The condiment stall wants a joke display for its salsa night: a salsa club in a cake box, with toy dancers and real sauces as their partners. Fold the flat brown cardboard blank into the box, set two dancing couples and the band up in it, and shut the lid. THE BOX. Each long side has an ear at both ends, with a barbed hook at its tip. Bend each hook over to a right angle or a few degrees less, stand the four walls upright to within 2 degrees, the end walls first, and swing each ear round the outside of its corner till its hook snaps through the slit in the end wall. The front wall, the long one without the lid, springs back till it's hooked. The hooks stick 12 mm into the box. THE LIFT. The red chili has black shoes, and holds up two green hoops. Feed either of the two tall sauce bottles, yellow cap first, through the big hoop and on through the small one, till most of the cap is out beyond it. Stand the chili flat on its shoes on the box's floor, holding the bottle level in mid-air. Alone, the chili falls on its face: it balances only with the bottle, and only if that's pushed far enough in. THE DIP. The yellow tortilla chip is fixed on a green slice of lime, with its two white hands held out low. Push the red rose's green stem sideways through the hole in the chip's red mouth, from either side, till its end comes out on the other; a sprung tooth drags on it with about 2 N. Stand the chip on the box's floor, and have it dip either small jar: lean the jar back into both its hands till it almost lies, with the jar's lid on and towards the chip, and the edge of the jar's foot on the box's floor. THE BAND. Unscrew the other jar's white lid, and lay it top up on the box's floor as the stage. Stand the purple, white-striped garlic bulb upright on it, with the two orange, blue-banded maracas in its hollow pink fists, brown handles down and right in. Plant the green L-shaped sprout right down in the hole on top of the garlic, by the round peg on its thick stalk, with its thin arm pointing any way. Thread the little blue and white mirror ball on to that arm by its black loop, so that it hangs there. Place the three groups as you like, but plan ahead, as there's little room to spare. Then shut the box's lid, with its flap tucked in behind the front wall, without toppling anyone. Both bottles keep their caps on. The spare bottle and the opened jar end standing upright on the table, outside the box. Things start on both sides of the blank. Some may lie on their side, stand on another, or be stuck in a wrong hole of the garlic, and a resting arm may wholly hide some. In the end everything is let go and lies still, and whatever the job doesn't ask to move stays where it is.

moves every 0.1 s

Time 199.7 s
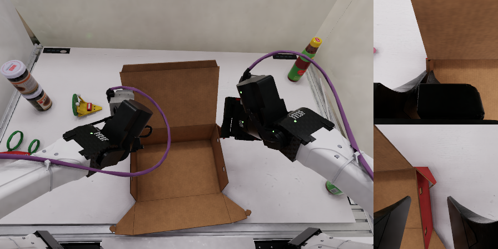C559 R537638333484577562598518504055 L469652329494572569599498512005

R480506512506479496500
R481505512505480496500
R482505512505481496500
R482504512506480496500
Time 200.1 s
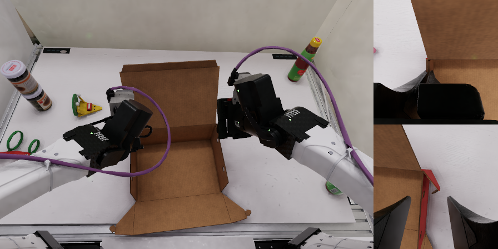C559 R534639334477576560597512521055 L469652329494572569599498512005

R482502513507479496500
R483500512507481497500
R483500511506481497500
R484500510506481497500
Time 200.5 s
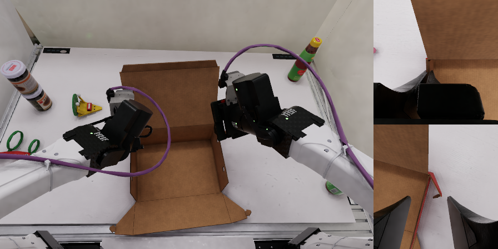C559 R531640335471576559592506538055 L469652329494572569599498511005

R485500510506483498500
R487498510505486499500
R489498510505491500500
R491499510504494501500
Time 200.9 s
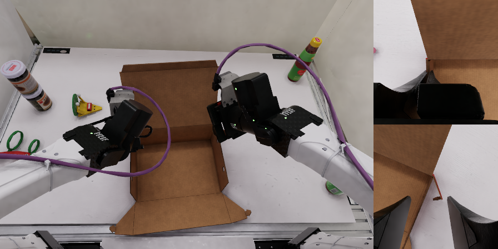C559 R530640335467575557588502548055 L469652329494572569599498511005

R492499510503497502500
R492499510503498503500
R492499509502499503500
R492499509502499503500
R492499509502499503500
R492499509502499503500
R492499509502499502500
R492499509503499502500
R493499509503499502500
R493500509502499502500
R493500509502499503500
R493500509502499503500
R493500509502499503500
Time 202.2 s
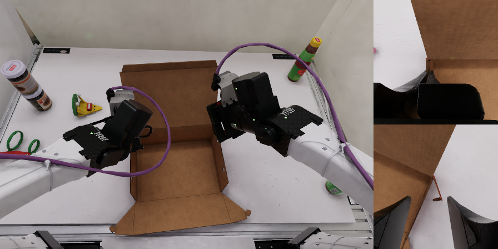C559 R529640335466575557587502550055 L469652329494572569599498511005

R493499509502499502500
R492500509502499502500
R492500509502499502500
R493500508502499502500
R493499508502499502500
R493499508503499503500
R493499508503499503500
R493499508502499503500
R493499508502499502500
R493500508502499502500
R493500508502500502500
R493499508502500502500
R493499508502500502500
R493499508502499503500
R492500508502499503500
R492499508502499503500
R493499508502500502500
R493500508502500502500
R493499508502500502500
R493499508502499503500
R492500508502499503500
R492499508502499503500
R493499508502500502500
R493500508502500502500
R493499508502500502500
R493499508502499503500
R492500508502499503500
R493499508502499503500
R493500508502500502500
R493500508502500502500
R493500508502500502500
R493500508502499503500
R492499508502499503500
R493499507502499503500
R494499506
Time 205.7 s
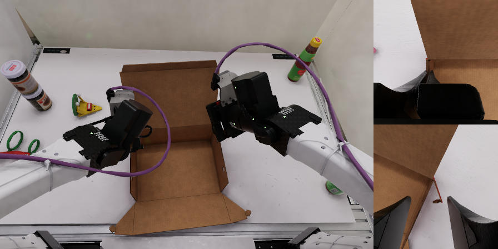C559 R529640336466575557587502550055 L469652329494572569599498511005

R494499506
R495499506
R495499506
R495500505
R495499506
R495500506
R495500505
R495500505
R495500505
R495500505
R495500505
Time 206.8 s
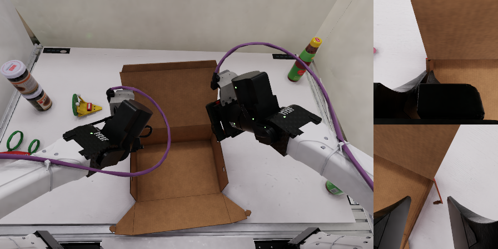C559 R528639336465574557586502550055 L469652329494572569599498511005

R496500505
R497501503
R498501502
hold
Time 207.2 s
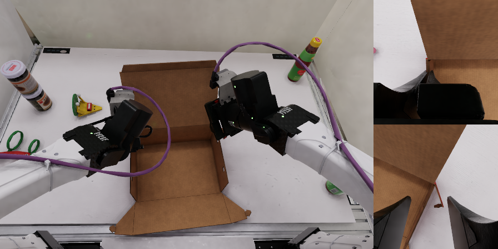C559 R528639337464573558586503551055 L469652329494572569599498511005

hold
hold
hold
R500510500
R501518500
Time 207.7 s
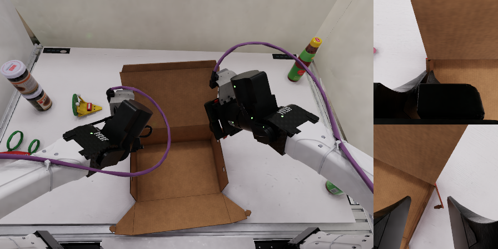C559 R527639338463572558586503551055 L469652329494572569599498511005

R501518500
R502525497
R503525497
R503523497
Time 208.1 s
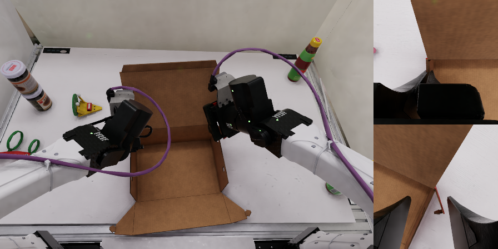C559 R527644338463572559586503551055 L469652329494572569599498511005

R503522496
R503520497
R503518496
R503516496
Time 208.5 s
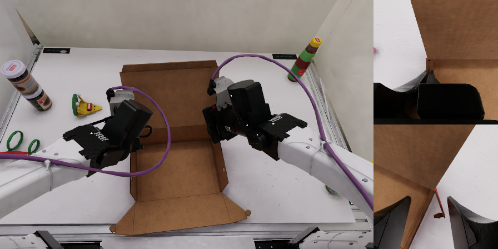C559 R527647338463572559586503551055 L469652329494572569599498511005

R503514496
R501512494498504499494
R500512491498508499494
R500512489497510498495
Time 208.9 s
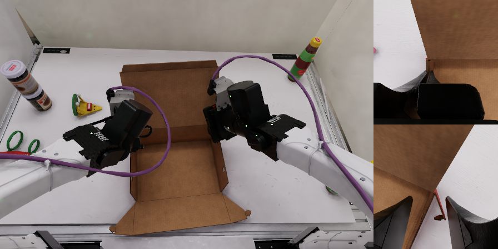C559 R526648339463571560587503549050 L469652329494572569599498511005

R502512490497513498494
R504511492497515498494
R507511494497517498490
R505511493497517499493
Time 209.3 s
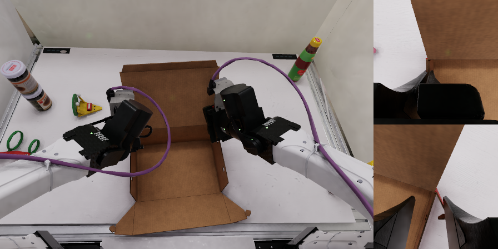C559 R526648339471571565592503538041 L469652329494572569599498511005

R505511493496520499485
R504511491496523500489
R502510491495518500492
R499510488494512500500
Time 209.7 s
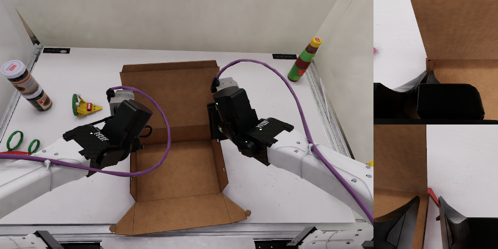C559 R528648341484569570598502521029 L469652329494572569599498511005

R499510487494506500500
R498510487494503500500
R498510487494501499500
R497510486494500499500
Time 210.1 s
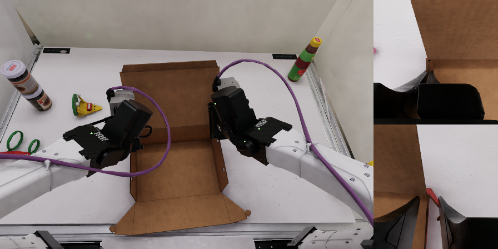C559 R529648341486569571599503517029 L469652329494572569599498511005

R497511486494500499500
R497510486494500499500
R497511486494500499500
R497511486494499499500
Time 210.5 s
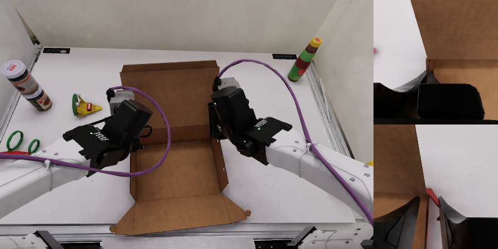C559 R529648341486569571599503516029 L469652329494572569599498511005

R497511486494499499500
R497511486494499499500
R497511486494499499500
R497511486494499499500
R497510486494499499500
R497511486494499499500
R497511486494499499500
R498511486494499499500
R497511486494499499500
R497511486494499498500
R497511486494499499500
R497511486494499499500
R497511486494499499500
R497511486494499499500
R497511486494499499500
R498510487494499499500
R498510487494499499500
R498510488494498499500
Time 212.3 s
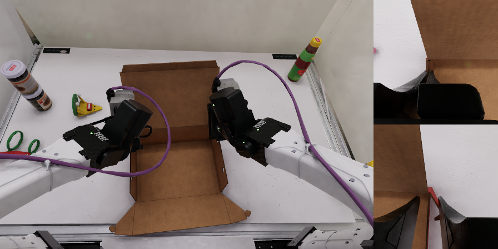C559 R528648340487570570599503516029 L469652329494572569599498511005

R499509490495499499500
R500508492496499499500
R501506495497499499500
R501504497
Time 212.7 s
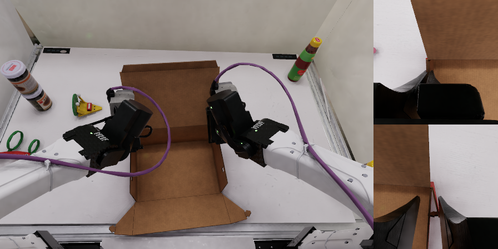C559 R528650338487573567599502517028 L469652329494572569599498511005

R501502499
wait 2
R501501500500502500500
R501501499500504500500
R502501499500506500492
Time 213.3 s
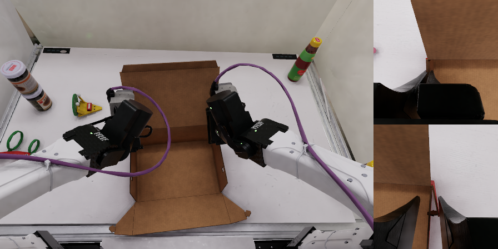C559 R527651337487574566599503516028 L469652329494572569599498511005

R502500500500507500492
R504499502501507500488
R503497502501505500493
R501495503502503501490
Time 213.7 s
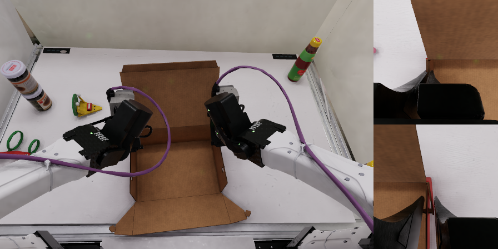C559 R529652336492575566599502511015 L469652329494572569599498511005

R499494503502502501494
R498494504503501501494
R497494504503501502500
R497494504503501502489
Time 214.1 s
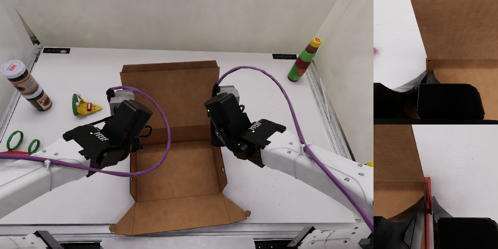C559 R529652336492575566599502510007 L469652329494572569599498511005

R498494504503501501490
R499494504502500501495
R499494504
R499494504
R500494504
R500494504
R500494504
R500494504
R500494504
R500494504
R499494504
R499494504
R499494504
R499494504
R499494504
R499494504
R499494504
R499494504
R499495504
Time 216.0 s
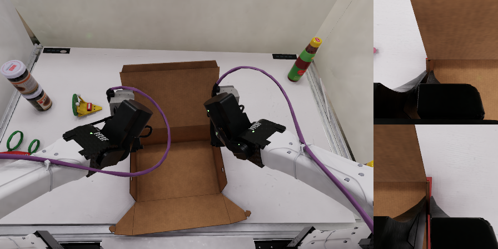C559 R529652336491575566599503510005 L469652329494572569599498511005

R499495504
R499495503
R499495503
R499495503
R499495503
R499495503
R499495503
R499495503
R499496503
R499496503
R499498501502500501514
R500500500502500501508
R500500500502500501540
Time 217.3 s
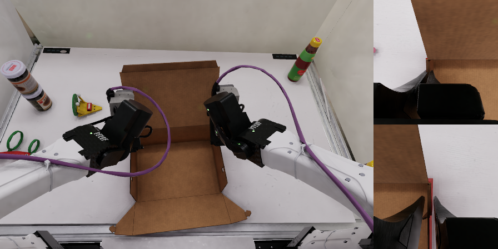C559 R528651337491574567599503510018 L469652329494573569599498511005

R501501498501500500531
R503504496500501499525
R504506495
R504506495
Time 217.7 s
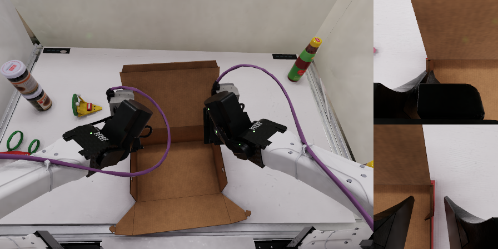C559 R527650337490573568599504511046 L469652329494573569599498511005

R505506495
R505506495
R506498495498501498500
R506489495497501497500
R506479492497500497500
R507474486496500497500
R509482481495500496500
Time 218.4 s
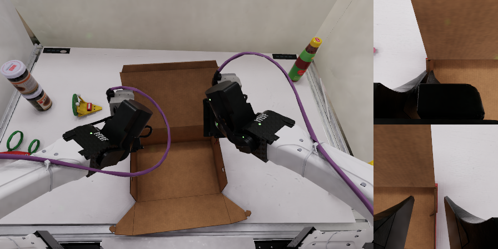C559 R526640338488571570599506511046 L469652329494573569599498511005

R510490479494500495500
R510503482494501495500
R511511486494502495500
R511513489494502495500
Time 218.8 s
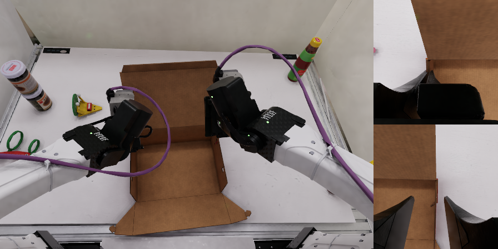C559 R526636335488572569599505512046 L469652329494573569599498511005

R510512490495502496500
R509511491496502496500
R508510493496502497500
R508510493496502497500
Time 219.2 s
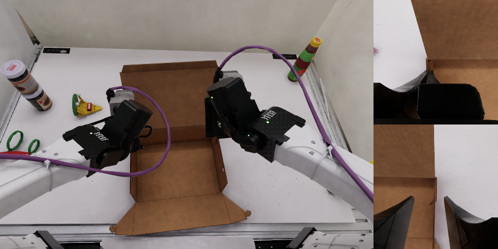C559 R527637335488572568599505512046 L469652329494573569599498511005

R507510493496502497500
R507510493497502497500
R507510493497502497500
R507510493497502497500
R507510493497502497500
R507510493497502497500
R507510493497502497500
R507510494497502497500
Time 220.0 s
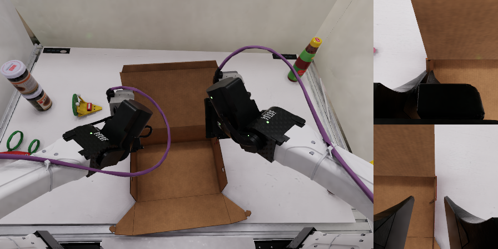C559 R527637334488573567599504512046 L469652329494573569599498511005

R507509495497502497500
R507509496498502498500
R506508497498502498500
R506507497
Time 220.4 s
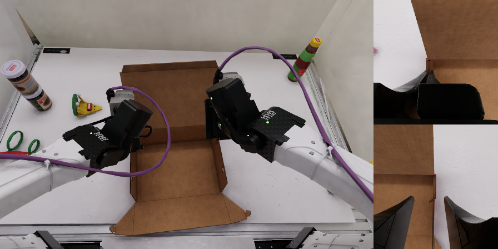C559 R527637334489574567599504512046 L469652329494573569599498511005

R506507497
R506507498
R505507498
R505507498
R505507498
R505507498
R507512489499502498489
R507518481500502498489
R508522474500501499482
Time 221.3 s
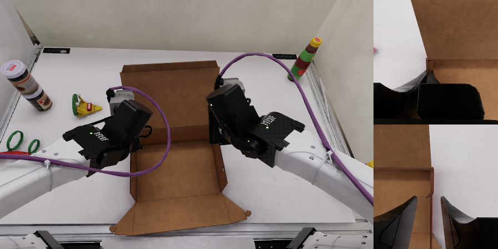C559 R529641330491575565599502512034 L469652329494573569599498511005

R505519474502501500490
R503517485503502502493
R501517494504502502500
R500519501503503501500
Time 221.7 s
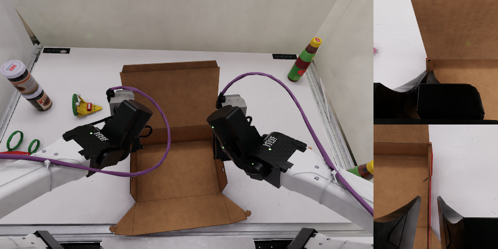C559 R530646323490575565599502512026 L469652329494573569599498511005

R499518504503502501500
R498514504503502501500
R498514505502501501494
R499514504501501500494
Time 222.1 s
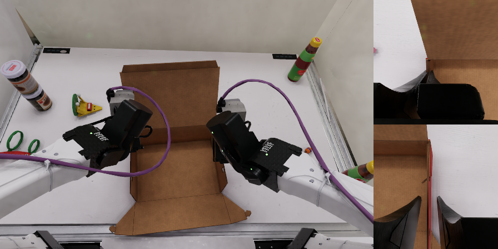C559 R530649323490574567599504511023 L469652329494573569599498511005

R499515504501501500495
R500517504500501499492
R501518503500501499493
R501517503500501499495
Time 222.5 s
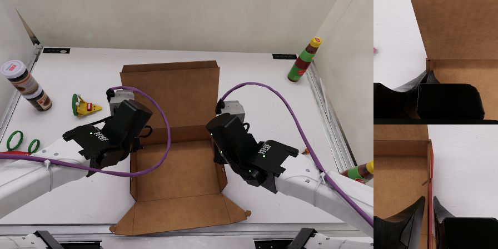C559 R530651324490573567599504511013 L469652329494573569599498511005

R502514503
R501511503
R501510503
R501510502
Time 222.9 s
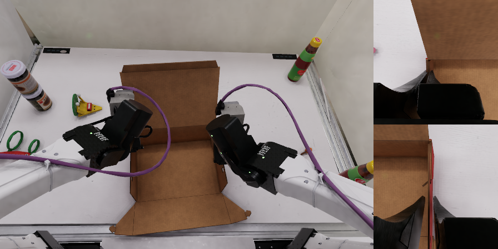C559 R529652324489573568599505511013 L469652329494573569599498511005

R502510502
R503510501
R503510501
R503510501
R503510501
R503510501
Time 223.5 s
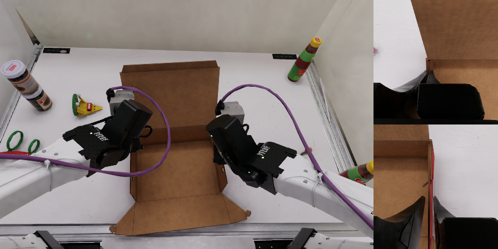C559 R529653324489573568599505511013 L469652329494573569599498511005

R503509501
R501506501
R500501502
R500499501
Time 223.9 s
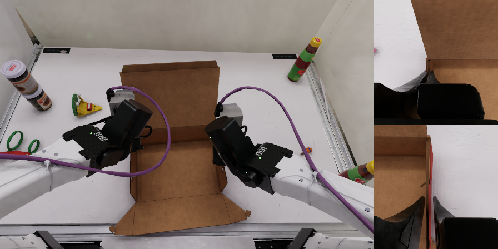C559 R530655324490573567599504511013 L469652329494573569599498511005

R500500501
hold
R500500504
R501500508
R500500507
R500498509
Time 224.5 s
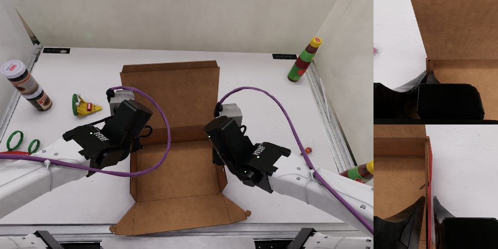C559 R530656325491574567599503510013 L469652329494573569599498511005

R499496510
R498494511
R497493511
R496492511
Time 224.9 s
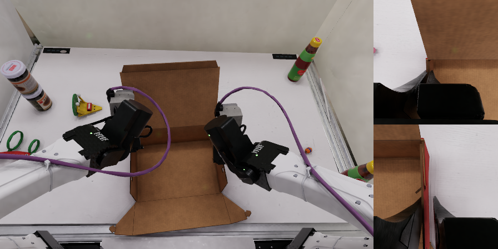C559 R531657326493574566600502509013 L469652329494573569599498511005

R495490512
R494489513
R493489513
R494488512
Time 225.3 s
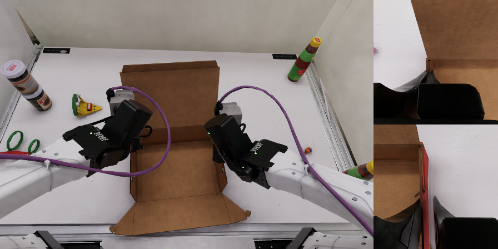C559 R531658327493574566600502509013 L469652329494573569599498511005

R494488511502498502500
R494488509502498502500
R494488509502498502500
R494488509502498502500
R494488509502498502500
R494488509502498502500
R494488509502498502500
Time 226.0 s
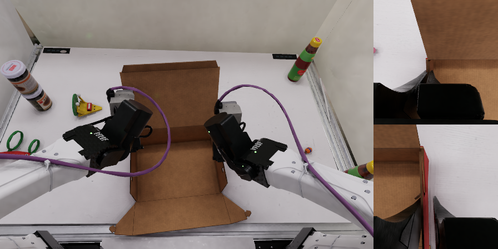C559 R531657328493574567600502509013 L469652329494573569599498511005

R494490507
R495494503
R497498500
hold
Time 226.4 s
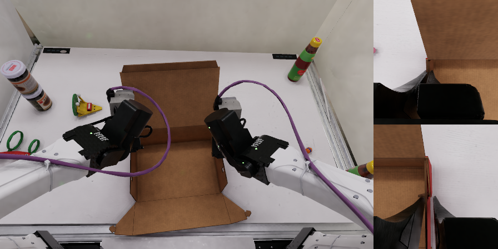C559 R529654329491573568599503510013 L469652329494573569599498511005

hold
R498500494
R499500489
R499497485
R501494481
R503486480499500500509
R505481480499501500509
R507472484499502499511
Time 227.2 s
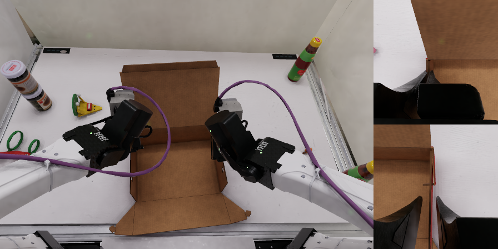C559 R529651325489573567599504512022 L469652329494573569599498511005

R505462487499502499505
R505459490500502499507
R507462489500503499500
R503481482499496495505
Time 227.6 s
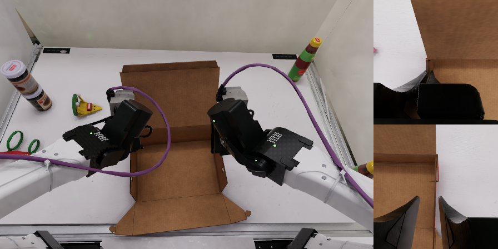C559 R528638325487572568599506513030 L469652329494573569599498511005

R496495477498490493500
R489505473498483490500
R485507473499478490500
R483508472499475489500
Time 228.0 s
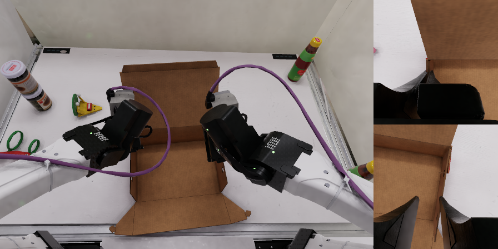C559 R523638319482573566596499527031 L469652329494573569599498511005

R482509470499473490500
R483511469499472489500
R484513468499472489500
R487516466500472489506
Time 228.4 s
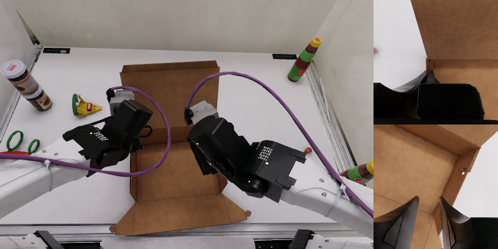C559 R516639312472575560585491551032 L469652329494573569599498511005

R489517465500472489506
R491517464501472490505
R492515465501472491500
R494515464502472491505
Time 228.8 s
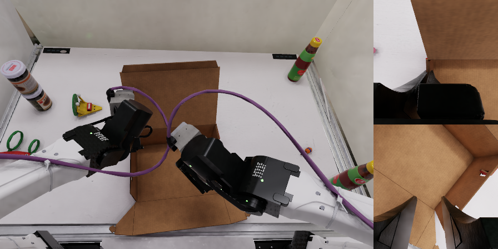C559 R512642302464578552568483572038 L469652329494573569599498511005

R495516463502472490500
R498518461502472490500
R500518460502472490500
R505519459503472490500
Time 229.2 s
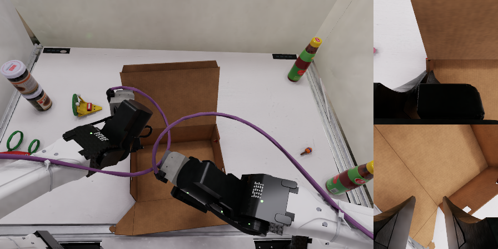C559 R510646291458580543544476586042 L469652329494573569599498511005

R507519458503473490500
R511520456504473489500
R514521456505474488500
R518522458505476488500
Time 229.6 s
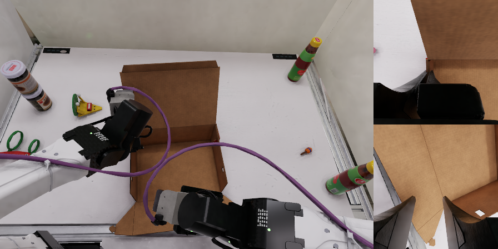C559 R510649278453581534517470594042 L469652329494573569599498511005

R522521464506481488500
R524518473507486488500
R522515483506491490500
R521516490507495490500
